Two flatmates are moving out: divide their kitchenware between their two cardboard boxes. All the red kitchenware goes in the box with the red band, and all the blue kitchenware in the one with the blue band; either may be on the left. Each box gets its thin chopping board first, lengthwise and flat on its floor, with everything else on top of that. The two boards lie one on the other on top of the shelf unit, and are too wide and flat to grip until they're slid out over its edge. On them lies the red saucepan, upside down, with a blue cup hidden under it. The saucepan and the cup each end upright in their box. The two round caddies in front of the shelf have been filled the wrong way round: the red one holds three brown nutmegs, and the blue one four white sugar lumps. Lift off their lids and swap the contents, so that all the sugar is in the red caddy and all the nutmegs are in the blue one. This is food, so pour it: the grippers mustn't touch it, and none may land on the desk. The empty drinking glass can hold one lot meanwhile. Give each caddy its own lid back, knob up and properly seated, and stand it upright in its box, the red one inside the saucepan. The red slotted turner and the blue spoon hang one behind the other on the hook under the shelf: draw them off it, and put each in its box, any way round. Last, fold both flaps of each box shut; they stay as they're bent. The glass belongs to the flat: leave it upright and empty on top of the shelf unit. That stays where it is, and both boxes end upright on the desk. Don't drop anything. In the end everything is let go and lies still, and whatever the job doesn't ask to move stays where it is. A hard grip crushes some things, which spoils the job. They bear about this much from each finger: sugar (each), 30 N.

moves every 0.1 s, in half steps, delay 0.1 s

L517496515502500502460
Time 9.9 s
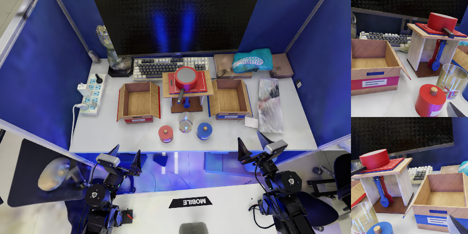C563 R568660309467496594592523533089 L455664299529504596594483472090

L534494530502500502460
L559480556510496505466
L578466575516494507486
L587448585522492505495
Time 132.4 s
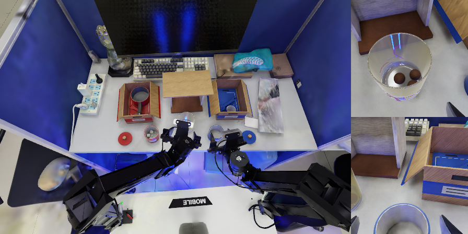C563 R553682322483534592598503517055 L509682324520555581597501476088

R604536472425500478480
R606540470421498481492
R604530472425498483500
R600524472427496486500
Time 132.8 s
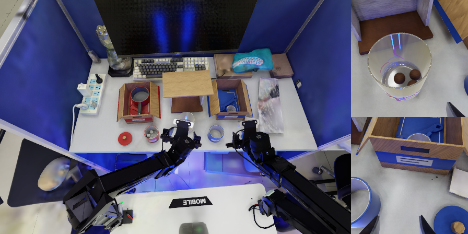C563 R573685319491573568599500513036 L509682324520555581597501476088

R598520472429496486500
R576514474443496489500
R555510477456496491500
R525506485476494497500
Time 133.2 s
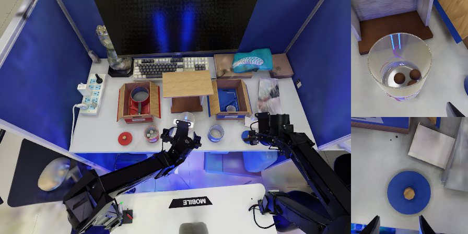C563 R589687316498593537599498512036 L509682324520555581597501476088

R508502492490496499500
R498498496
R500496498
hold
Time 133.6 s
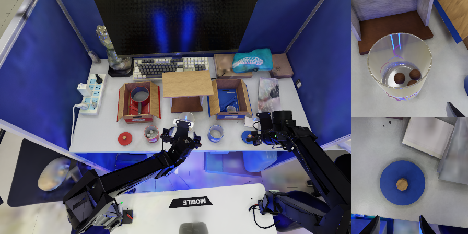C563 R590688315497594533599498513036 L509682324520555581597501476088

hold
hold
hold
hold
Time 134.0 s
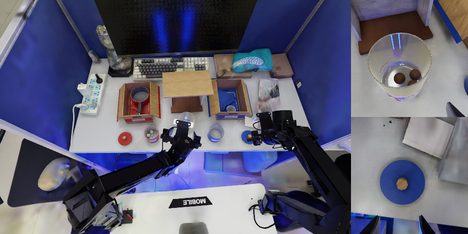C563 R590687315497594533599498514036 L509682324520555581597501476088

hold
R500512506504500500500 L503518514510500499500
R497526512506500500500 L508536527520500495500
R496554526510500501500 L515546547524500493500
R494572536514500501500 L520538563527500492500
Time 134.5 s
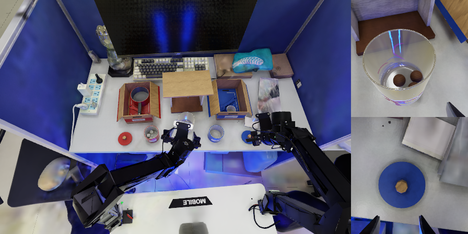C563 R590692317497594535599498514036 L510690328520548585597502476088

R494564536512500501500 L520522567518500493500
R496546534510500501500 L520510563510502497500
R498528526506502500500 L519500543506504496500
R497520514 L515504523
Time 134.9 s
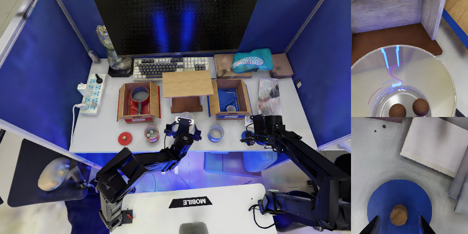C563 R590703321497592539599497514036 L512693339519541589598501478088

R498510508 L511504511
R500508504 L510500507
R500506502500500500469 L508500504500504500476
R500504500500500500469 L508502502500504500476
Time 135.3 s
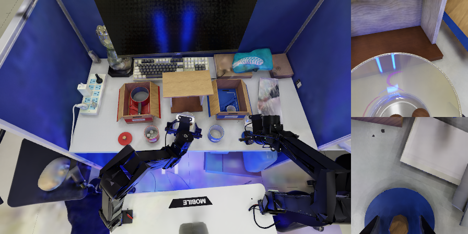C563 R589704322497592540599498514030 L513694340520540589597501477084

R500502500500500500483 L506502502500502500486
R500502500502500500489 L506502502500502500487
R500498500500500500489 L506498500500502500487
R500492500500500500489 L504494498500502500487
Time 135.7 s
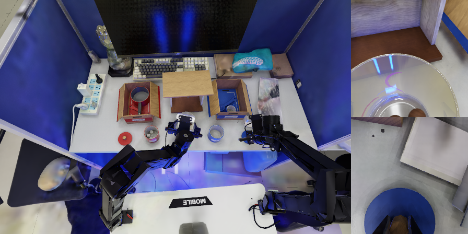C563 R589704323497592540599498514017 L513694340520540589597501477078

R504454496500498500490 L506470494500510502490
R508416496500494500490 L511448491500516506490
R531392488500474500490 L524444495503536510490
R552392471498454500490 L536452502507552514490
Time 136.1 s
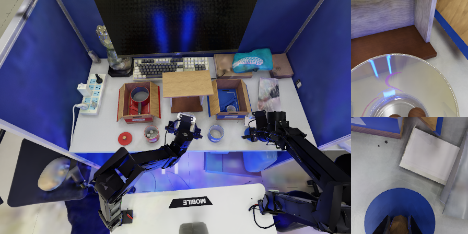C563 R592690323494591541598498519017 L515689339528544586594505467078

R548418467496452498490 L542462504507562518490
R530440472496458498490 L544460503507566518490
R509472481496474500490 L546456501509566519490
R501490490498488502490 L544456501509566519490
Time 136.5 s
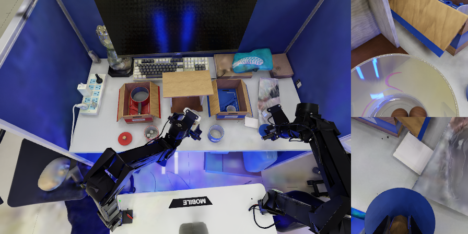C563 R601677319487592538591496540017 L520686339552549570574516434078

R494500496 L544460499509566519490
R496500498 L544462495507568518490
L536472494507554514490
L527482492505542510490
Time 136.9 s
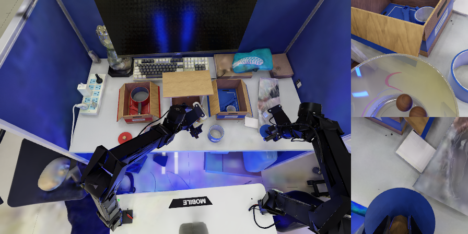C563 R600678319485592537591497542017 L526681340568555548542524413078

L516486495504524504490
L512486497504512498490
L510484499504506496490
L510482503504504494490
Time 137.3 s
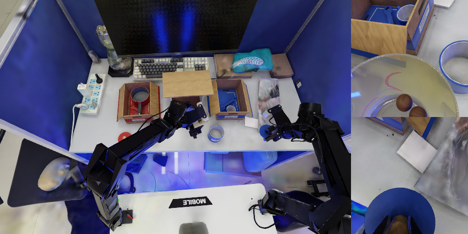C563 R600678319485592537591498542017 L527681339570558542534525409078

L510482503504504494490
L510482503504504494490
L510484503504504494490
L506486502
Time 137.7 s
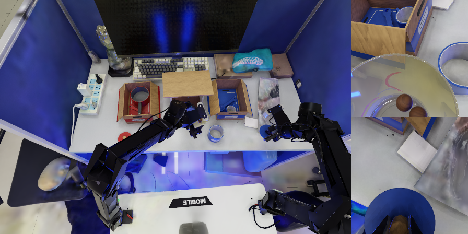C563 R600678319485592537591498542017 L527681339571557541533525409078

L504492502
L502496500
hold
hold
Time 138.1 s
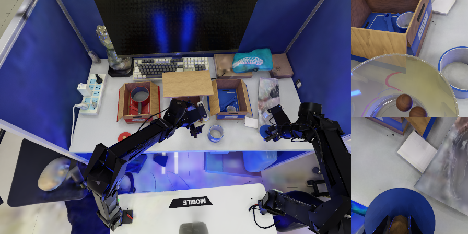C563 R600678319485592537591498542017 L528680339572556541532526409078

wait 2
L500502500505498510490
L502506500511498521490
L502514498522498539490
L500522496531498554490
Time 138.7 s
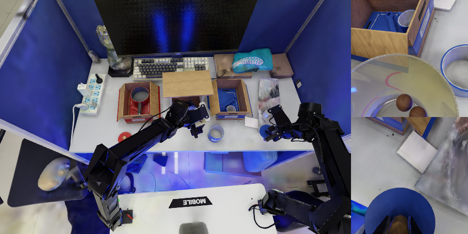C563 R600678319485592537591498542017 L529679340566559546529536411078

L502526494534496562490
L502528494536494564490
L502524494536494564490
L500518494536494564490
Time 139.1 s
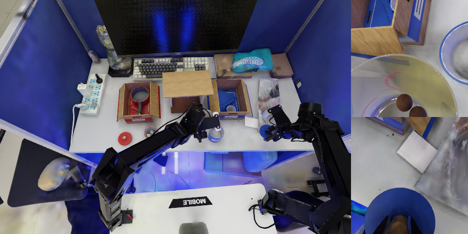C563 R600678319485592537591498542017 L532683337544567560511562422078

L498510496533494558490
L496502498529492552490
L494498498527492550490
L494496498529492550490
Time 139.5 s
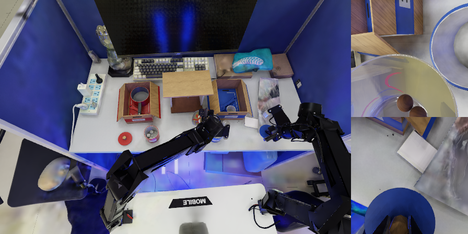C563 R600678319485592537591498542017 L536683336524565572490576435078

L492498498525492544490
L488498497520492537490
L486496501518492535490
L486494501520492533490
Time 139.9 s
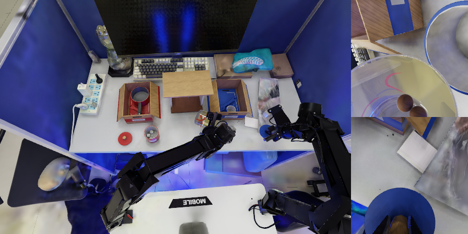C563 R600678319485592537591498542017 L538683335513560579476579444078

L488496497520492533490
L488494497520492533490
L490492497520492533490
L488490497520492533490
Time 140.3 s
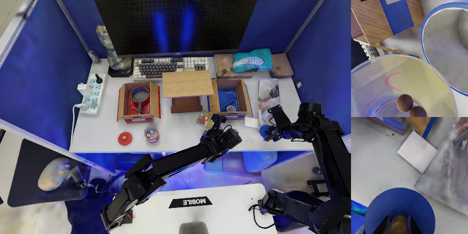C563 R600678319485592537591498542017 L540682334504553585463580452078

L488490495520492533490
L488490495520492533490
L488490495520490533490
L490488497520490533490
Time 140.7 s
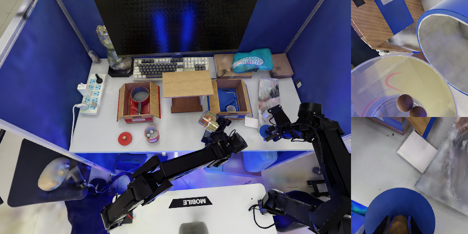C563 R600678319485592537591498542017 L541682333497545589451577459078

L490488495522490533490
L488488493524492535490
L492488492524492535490
L492486492524490535490
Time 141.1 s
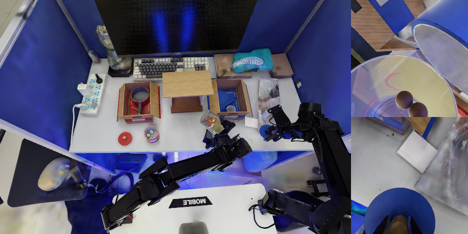C563 R600678319485592537591498542017 L543681332491535593439572467078

L490488493520490531490
L488488495517490525490
L484488497513490517490
L482492497509490511490
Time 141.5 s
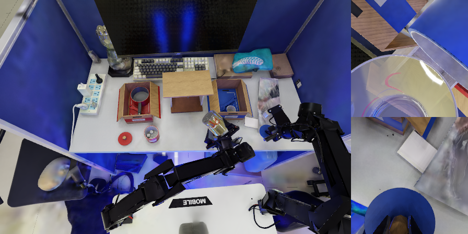C563 R600678319485592537591498542017 L545680331488527595431567472078

L482494497508490508490
L480496497506490508490
L480496495505492510490
L484496497504494508490
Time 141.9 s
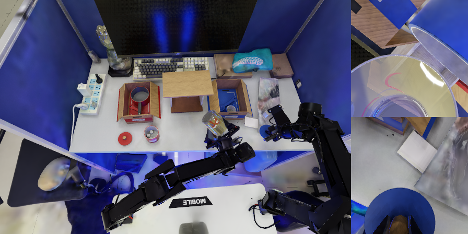C563 R600678319485592537591498542017 L544680331485525596430566472078

L490498497502496504490
L496496500
hold
hold
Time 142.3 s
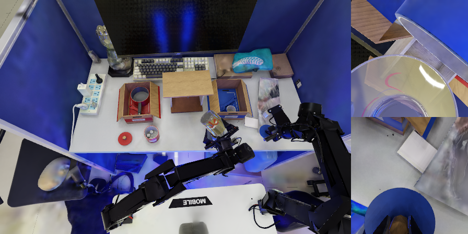C563 R600678319485592537591498542017 L543680331483524596429565471078

hold
hold
L494500504495500490490
L488500507487500479490
L477498515475502456490
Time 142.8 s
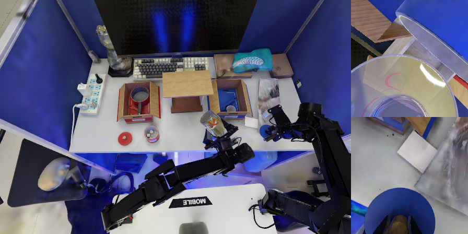C563 R600678319485592537591498542017 L542681330483527595432566469078

L469492524466502440490
L464492526460502429490
L467498522456502429490
L471502518456504429490
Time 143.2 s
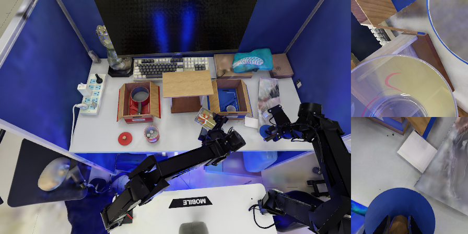C563 R600678319485592537591498542017 L534678336497551586461579452078

L473498516458504429490
R478502499 L477482515464500428490
R458506497 L481462513470494426490
R420510497500500500490 L483440511480484427490
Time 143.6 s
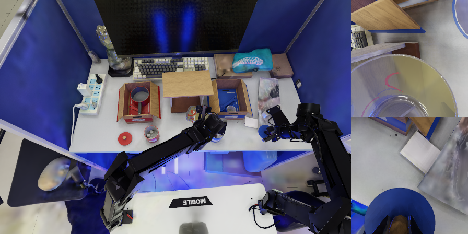C563 R596678318484592537590499544017 L526676339518565573496575434078

R398514496 L488428507484480427490
R382516495500502500490 L488422505488476429490
R384516497 L486420507488476429490
R384516499502506500490 L483418509488474431490
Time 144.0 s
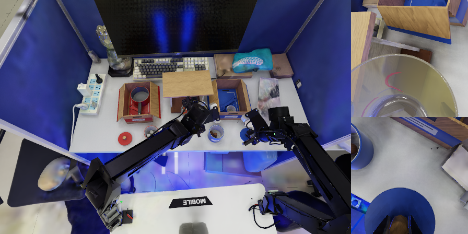C563 R573681316482592535588499548017 L521663341531561573537564432078

R384516501502506500490 L483418509488474431490
R410512503502508498490 L485420515488474429490
R436506506504508498490 L485420523488476429490
R471498512506508498490 L485426547490476429490
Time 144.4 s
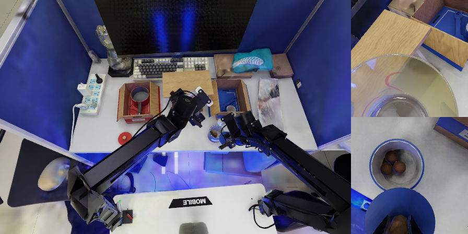C563 R555684314482592534588499548017 L516650344536553577571538440078

R491496512504506500490 L486426569492476431490
R503496512504506498490 L492444600495482442490
R503496510 L501472618497490454490
R501496510 L516504603498498470490
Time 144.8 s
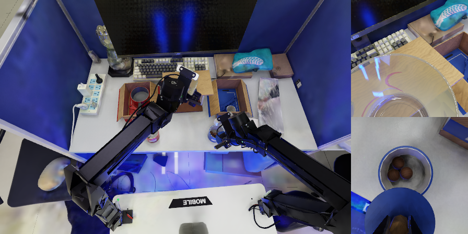C563 R553684314483592535588499547017 L511642362537544582588510454078

R502496508 L529514578499504480490
R502498506 L536522542503508486490
L531528524505510488490
L521520511505510490490
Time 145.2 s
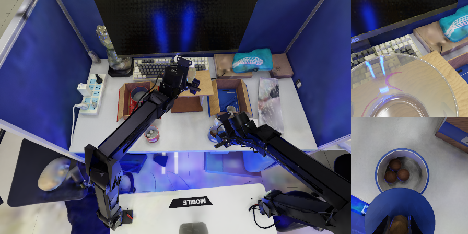C563 R553684315484592536589498545017 L513650373537543582590504457078

L518510505504510492490
L516502499504510494490
L514504499502508494490
L512504497502508496490
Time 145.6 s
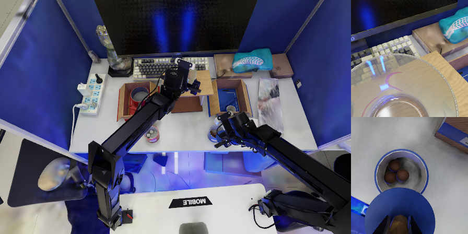C563 R554684315484592536589498545017 L514651374538541583590503457078

L512504497500508496490
L512504497500508496490
L510504497498508498490
L510504497500508498490
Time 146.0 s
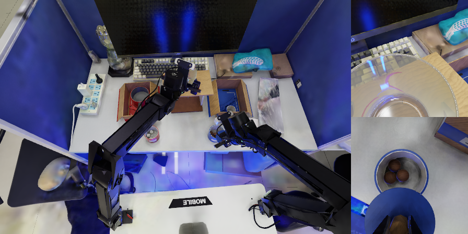C563 R554684315484592536589498545017 L514651374539540583590503457078

L510504497500510498490
L510504497498508498490
L508504496498506498490
L508504496
L508504496
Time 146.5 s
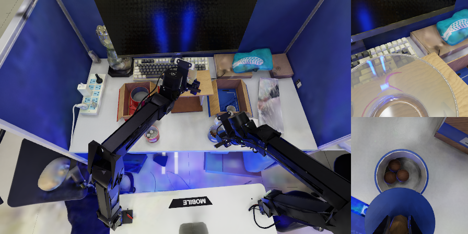C563 R553684315484592536589498545017 L514651374541540582589501455078

L504502496
L504502498
L504502498
L502502498
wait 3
R491504517502500502490 L502502498500500502514
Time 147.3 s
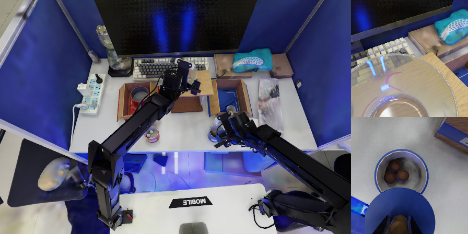C563 R553684315484592536589498545017 L515651374542540582589501454078

R482506537504500502490 L502502498500500502512
R473520552506500504490 L493498484500500500510
R470530558508498504490 L477494475
R482526537506498504490 L463482450
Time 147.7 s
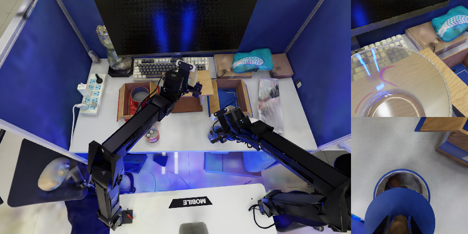C563 R550687322483591538589498545017 L515653372543542580588501452088

R491514515 L452466433506496498500
R498508502 L439466416504494500460
R500512498 L429476408502494500460
R500512498 L411510421490488505461
